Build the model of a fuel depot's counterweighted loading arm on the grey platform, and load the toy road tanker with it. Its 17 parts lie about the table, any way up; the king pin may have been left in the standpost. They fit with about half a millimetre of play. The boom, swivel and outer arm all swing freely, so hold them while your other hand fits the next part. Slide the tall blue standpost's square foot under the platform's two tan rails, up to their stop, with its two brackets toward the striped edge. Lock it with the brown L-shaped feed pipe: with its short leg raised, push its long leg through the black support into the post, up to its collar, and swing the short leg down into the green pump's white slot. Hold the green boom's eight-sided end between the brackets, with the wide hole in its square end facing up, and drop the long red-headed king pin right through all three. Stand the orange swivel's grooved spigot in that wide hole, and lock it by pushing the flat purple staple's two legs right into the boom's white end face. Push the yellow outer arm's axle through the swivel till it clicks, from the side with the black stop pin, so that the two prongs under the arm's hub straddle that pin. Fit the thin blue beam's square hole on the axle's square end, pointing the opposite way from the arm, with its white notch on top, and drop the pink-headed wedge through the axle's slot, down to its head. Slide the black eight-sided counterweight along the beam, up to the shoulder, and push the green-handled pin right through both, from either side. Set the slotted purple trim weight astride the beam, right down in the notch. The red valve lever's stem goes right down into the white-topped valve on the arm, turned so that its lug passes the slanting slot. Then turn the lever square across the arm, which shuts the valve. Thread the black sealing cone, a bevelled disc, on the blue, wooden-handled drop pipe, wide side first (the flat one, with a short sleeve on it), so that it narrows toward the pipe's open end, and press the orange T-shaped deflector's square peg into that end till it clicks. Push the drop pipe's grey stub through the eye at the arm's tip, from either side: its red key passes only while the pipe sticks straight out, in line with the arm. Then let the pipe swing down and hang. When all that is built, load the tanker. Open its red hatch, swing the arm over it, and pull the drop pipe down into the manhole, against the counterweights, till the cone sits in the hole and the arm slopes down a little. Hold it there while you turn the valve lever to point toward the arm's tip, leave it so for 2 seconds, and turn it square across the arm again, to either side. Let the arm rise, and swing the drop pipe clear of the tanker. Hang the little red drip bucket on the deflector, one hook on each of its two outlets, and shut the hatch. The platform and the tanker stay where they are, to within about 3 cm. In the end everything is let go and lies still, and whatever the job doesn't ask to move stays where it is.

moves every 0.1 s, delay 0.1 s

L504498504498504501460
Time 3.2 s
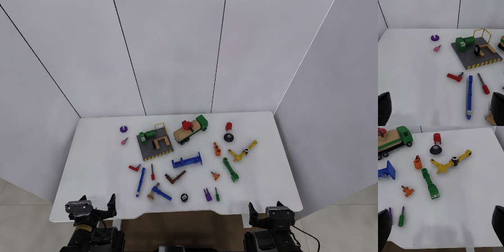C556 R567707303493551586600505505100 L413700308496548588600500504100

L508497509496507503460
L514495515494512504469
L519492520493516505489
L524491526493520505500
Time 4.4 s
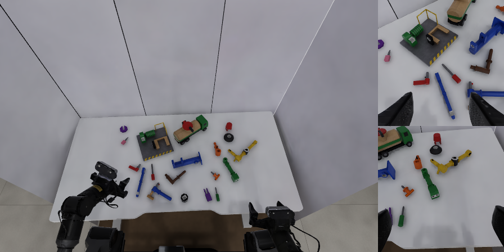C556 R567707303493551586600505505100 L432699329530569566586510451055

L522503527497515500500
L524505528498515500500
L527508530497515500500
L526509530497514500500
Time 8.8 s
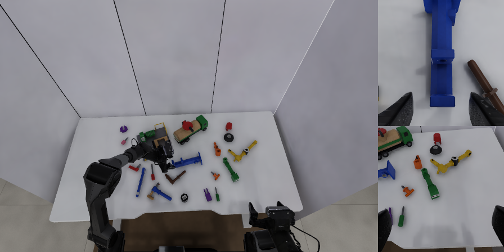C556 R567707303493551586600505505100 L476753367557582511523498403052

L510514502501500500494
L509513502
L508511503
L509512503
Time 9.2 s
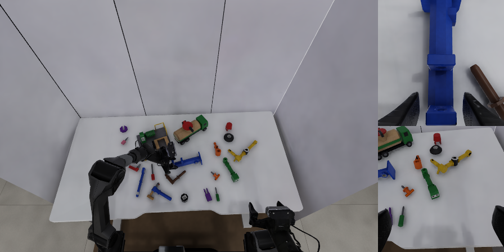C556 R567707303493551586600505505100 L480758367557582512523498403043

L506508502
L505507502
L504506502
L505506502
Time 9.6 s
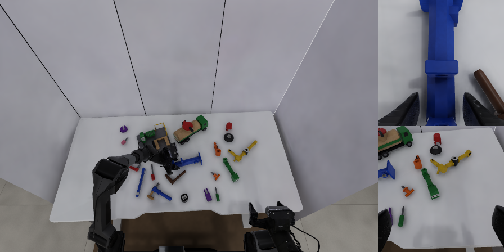C556 R567707303493551586600505505100 L481761368557582512523499403043

L504505501
L504505501
L504506501
L503505501
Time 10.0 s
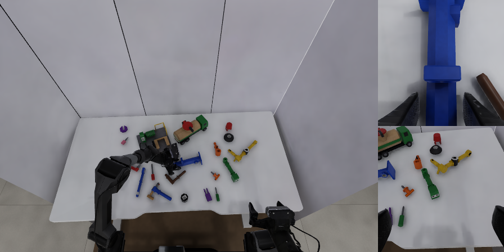C556 R567707303493551586600505505100 L483763368557582512523499403043

L502503500
hold
L500500500501500499460
L500500500501500500460
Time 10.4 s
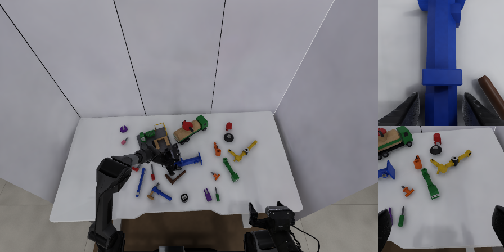C556 R567707303493551586600505505100 L484763368557581512523499403036

L499500500500500500472
L499501499500500500473
L499501499500500500473
L499501499500500500473
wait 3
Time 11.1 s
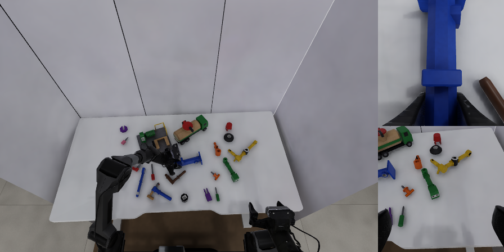C556 R567707303493551586600505505100 L484763369557581513523500403028

hold
L500491500500501501490
L501481500501502502490
L499472501503504505490
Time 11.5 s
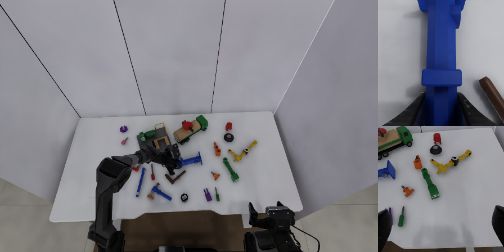C556 R567707303493551586600505505100 L484763368557581513523499403028

L499464503505507507490
L499461505508510511490
L498463507510512514490
L496467508511512516490
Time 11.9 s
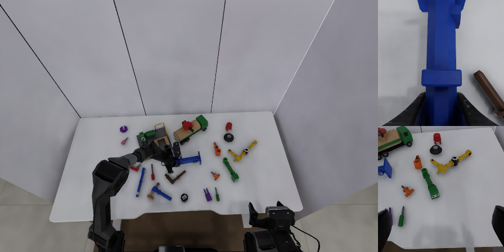C556 R567707303493551586600505505100 L482756369549586513515506401028

L494470508511512517490
L493470509511512518490
L493470510512512518490
L493470511512511518490
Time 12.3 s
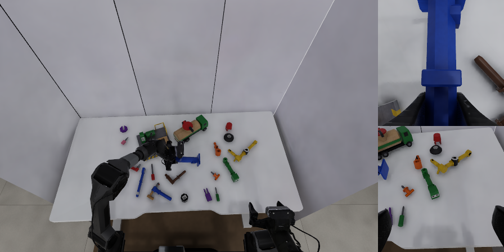C556 R567707303493551586600505505100 L480750370533593515498516401028

L493470512513511517490
L493470512513511517490
L493470512513511517490
L493471512513511517490
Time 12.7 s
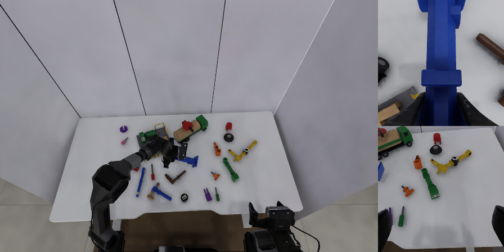C556 R567707303493551586600505505100 L477744371515596522477525406028

L493471512513511517490
L493472513513511517490
L492472513514511517490
L492473513514511517490
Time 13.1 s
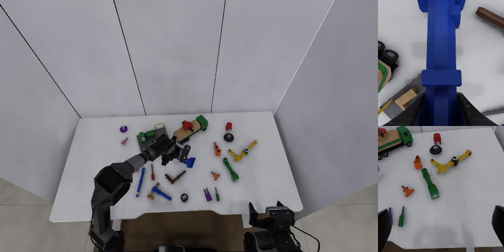C556 R567707303493551586600505505100 L475740373501595530461528412028

L492474513514512518490
L493474513514512518490
L493474513514512518490
L493475513514511517490
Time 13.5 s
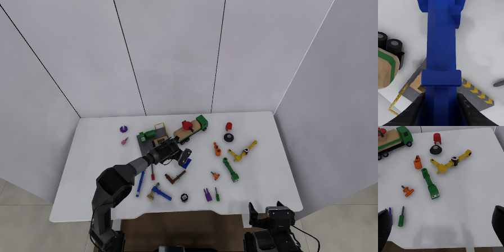C556 R567707303493551586600505505100 L473736375488590541443528422028

L492477513513511517490
L491479511513511518490
L490480511513512519490
L491480511514512519490
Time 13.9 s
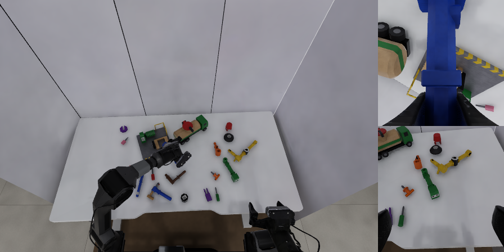C556 R567707303493551586600505505100 L471733378478581555426523436028

L491480511514512518490
L492480511514512518490
L492480511514512518490
L493481512514512518490
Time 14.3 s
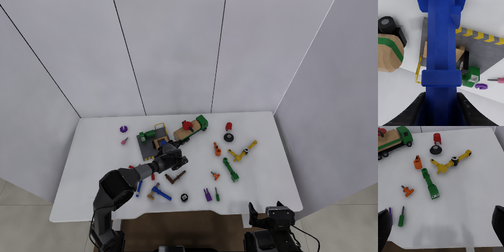C556 R567707303493551586600505505100 L468732379472571565416514448028

L493483513514511517490
L495487513512509513490
L496491513510506509490
L498494512508504505490
